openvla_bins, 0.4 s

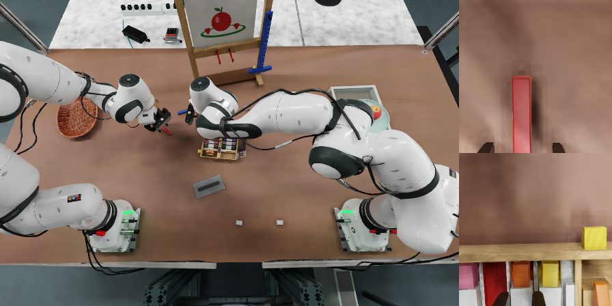R -89 -104 994, 2 36 93, 10 -93 36, 19. L -352 -135 1037, 2 36 93, -63 73 -27, 45. Camera 928, -1 -36 -93

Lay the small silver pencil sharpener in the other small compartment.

129 121 112 128 128 128 68 128 128 128 128 128 128 126
